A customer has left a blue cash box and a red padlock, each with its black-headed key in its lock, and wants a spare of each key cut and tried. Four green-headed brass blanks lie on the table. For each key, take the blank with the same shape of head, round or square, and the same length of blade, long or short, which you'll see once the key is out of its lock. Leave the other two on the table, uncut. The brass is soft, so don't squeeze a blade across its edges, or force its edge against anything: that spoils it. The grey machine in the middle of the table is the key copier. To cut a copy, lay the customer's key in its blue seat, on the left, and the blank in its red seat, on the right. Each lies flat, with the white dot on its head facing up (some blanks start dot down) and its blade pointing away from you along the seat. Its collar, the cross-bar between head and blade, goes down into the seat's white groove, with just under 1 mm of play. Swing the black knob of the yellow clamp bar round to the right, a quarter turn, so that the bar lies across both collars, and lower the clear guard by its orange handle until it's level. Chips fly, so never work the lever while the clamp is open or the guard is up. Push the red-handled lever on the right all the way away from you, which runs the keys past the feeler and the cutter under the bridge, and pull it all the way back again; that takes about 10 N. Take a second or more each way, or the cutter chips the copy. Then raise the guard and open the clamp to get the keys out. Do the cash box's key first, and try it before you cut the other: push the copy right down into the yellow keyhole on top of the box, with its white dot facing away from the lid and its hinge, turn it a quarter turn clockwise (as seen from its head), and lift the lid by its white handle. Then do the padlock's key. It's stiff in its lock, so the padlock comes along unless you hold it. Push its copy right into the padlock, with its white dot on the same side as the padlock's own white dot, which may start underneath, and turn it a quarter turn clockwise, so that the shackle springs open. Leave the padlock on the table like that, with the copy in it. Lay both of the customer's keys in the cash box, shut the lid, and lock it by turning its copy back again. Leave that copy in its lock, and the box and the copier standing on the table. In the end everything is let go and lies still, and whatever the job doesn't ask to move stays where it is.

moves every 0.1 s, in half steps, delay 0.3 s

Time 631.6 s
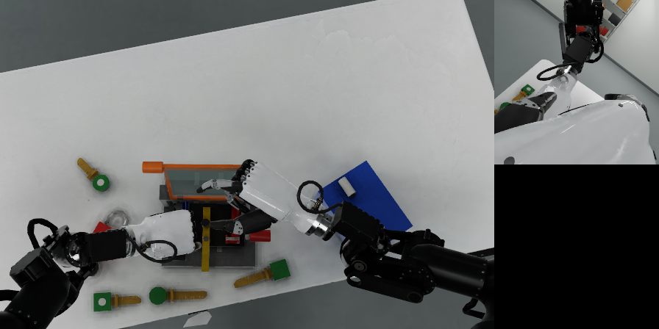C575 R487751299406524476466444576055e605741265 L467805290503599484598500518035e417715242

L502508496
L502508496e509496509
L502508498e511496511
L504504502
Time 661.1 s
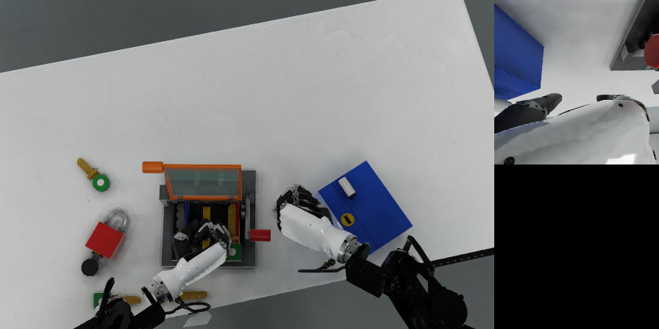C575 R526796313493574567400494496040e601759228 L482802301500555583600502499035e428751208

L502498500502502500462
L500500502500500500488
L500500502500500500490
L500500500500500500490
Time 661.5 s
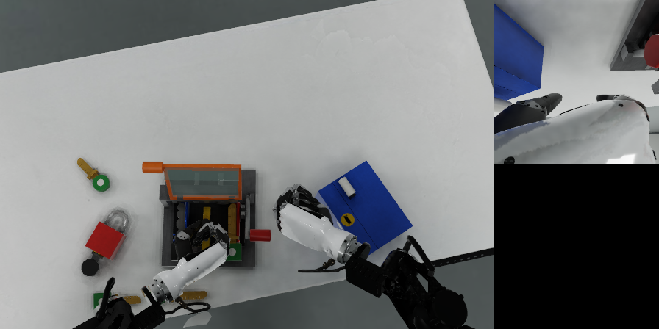C575 R526796313493574567400494496040e601759228 L482802301500555584600502498014e428751208

L500500500500500500490
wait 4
L504500501
L508500499
L512500498
L515500496e493494509
L519500492e491494507
L515498490
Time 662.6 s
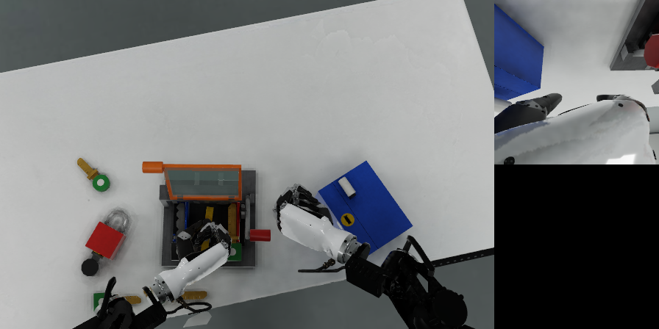C575 R526796313493574567400494496040e601759228 L483802301501555584600502498015e428751208

L516500484
L519500478
L515500476
L509500475
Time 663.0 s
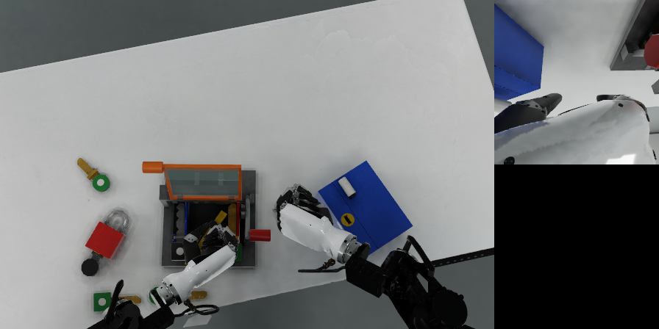C575 R526796313493574567400494496040e601759228 L486802299500555583600502499015e427750208

L505500478e487492494
L502500482e486492498
L499500490
L499500496
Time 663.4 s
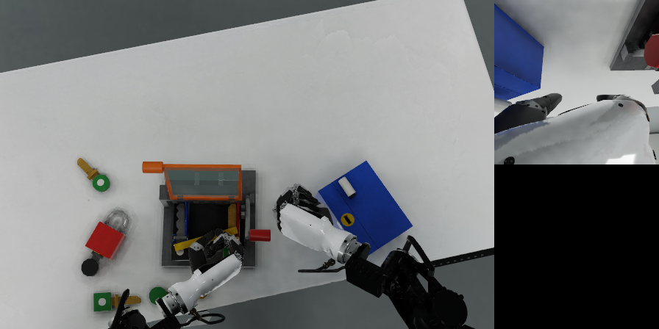C575 R526796313493574567400494496040e601759228 L489802295500555584600502499015e427751206

hold
hold
R500500500502500500510 L500500498500502500531
R500500500502500500510 L500500498500502500531
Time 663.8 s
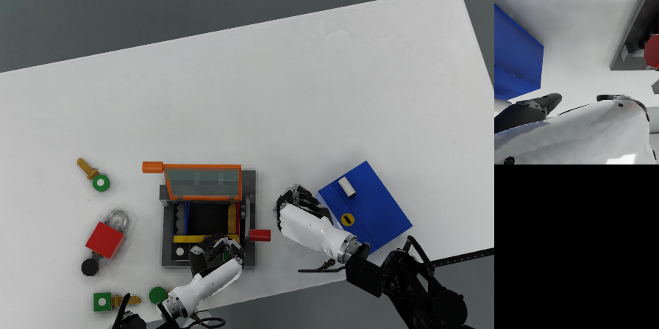C575 R526796313493574567400494496040e601759228 L489802294500555584600502498015e426750206

R498500500500500500507 L500500498500500500520
L498500500500500500505
hold
hold
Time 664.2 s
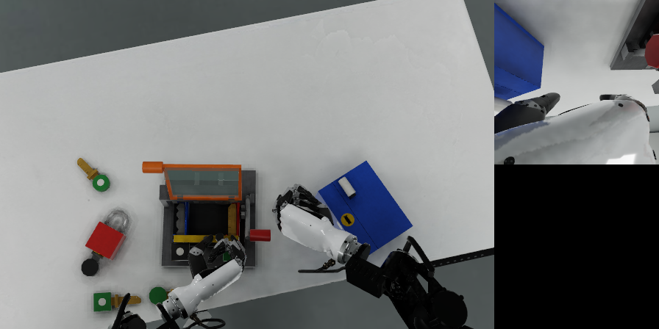C575 R526796313493574567400494496046e601759227 L489802293501555583600502498034e426750206

hold
R502498502507498491500 L500486482502500502500
R501494504512498481500 L501472464503500504500
R499486506521494464500 L495458473514508528500
R499480508530490454500 L491450491524516549500
R495472505536484452500 L480444512533520559500
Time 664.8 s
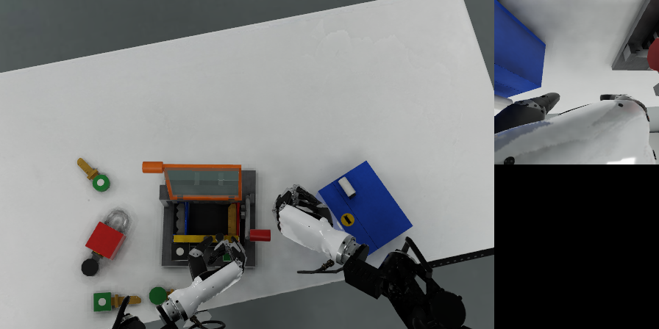C575 R526796313496572569400499495047e601759228 L489799291501554584600503498035e424749205

R498472500539480451500e519486541 L471450520534524561500
R501470496541478451500e525482540 L458458527537524559500
R502468496543476449500 L450462528539526559500
R500472488542474453500 L440468528539526557500
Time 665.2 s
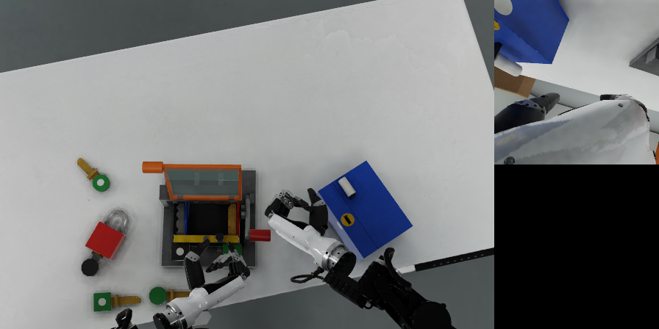C575 R526792314511553584406534491047e601759232 L487791290495537593592538490035e417743203

R494474483542470455500 L434470530539526557500
R495480477542468455500 L431472533541522558500
R495478477542466455500 L431470537543518558500
R495482475540466457500 L434466542545512558500
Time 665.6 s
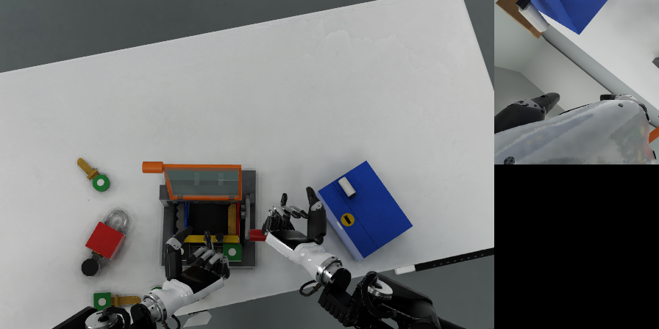C575 R526786312508520598426567492047e606755238 L477784294504509599565575490035e410734208

R495482477542466457500e524486487 L434464544547506559500
R491488475542462459500e524486483 L449462552540502550500
R492496469537462460500 L460462559533500541500
R492498469538462459500 L487470557519502521500
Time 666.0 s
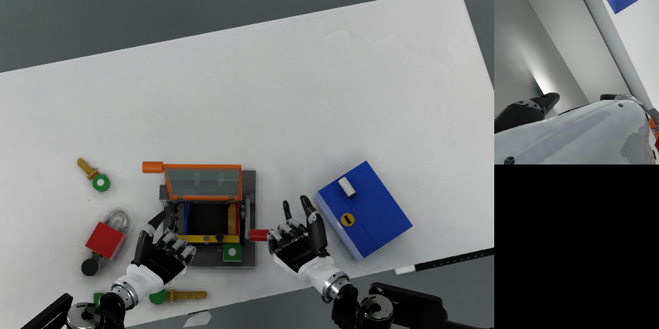C575 R524781308484489598452588502047e611751241 L464778302518482597527596512035e405727211

R491494473539460461500 L508480547505500505500
R489496474541458461500e526468514 L513488528
R491500479541458461500e523470513 L509492511
R493510479539460463500
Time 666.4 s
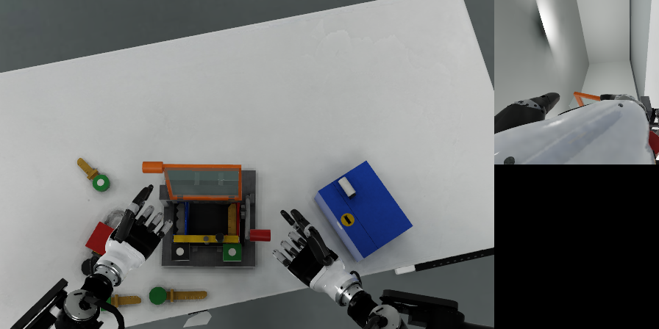C575 R521779301452471583476595519047e616746242 L457773312525470592504595530035e405725214

R492512483541460463500
R492514487541460463500
R491514489543458463500
R498520498545460464500
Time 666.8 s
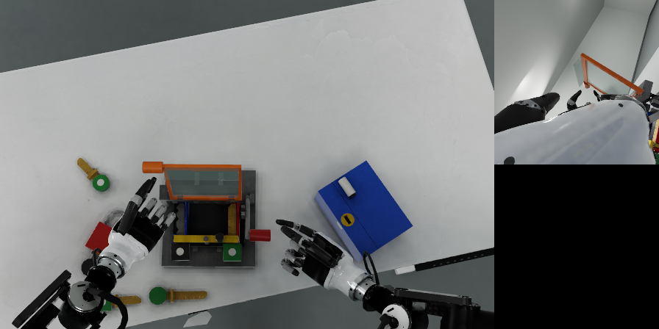C575 R518779296422467553491590543047e620740246 L458772314525469592504595530035e406726217

R505524507545462464500
R510532513547466464500
R516534520549468464500
R510542517543474467500
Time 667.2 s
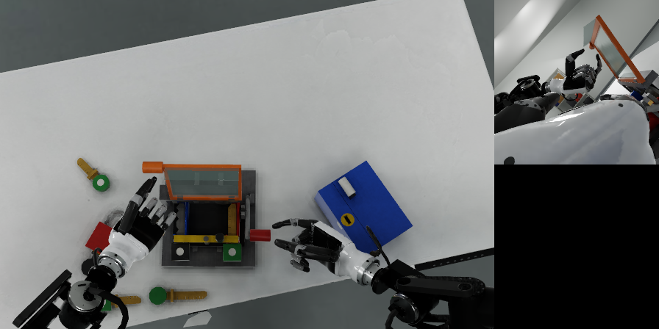C575 R516783293404480517496574567047e621733254 L459772315525469592504595531035e406726217

R500546516536478474500
R485542504520488486500
R478534499506496497500
R483518494
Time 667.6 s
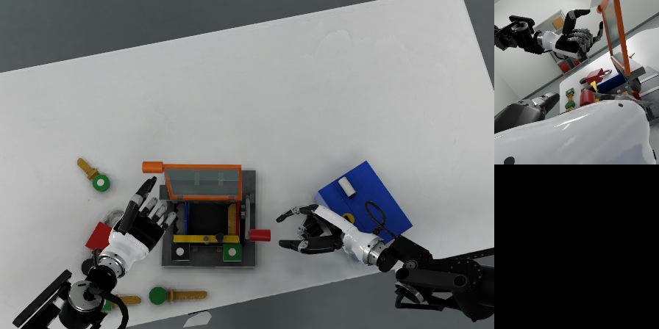C575 R518791295400503492495550587047e619730260 L459772315525469592504595531035e406726217

R495506495
hold
hold
hold
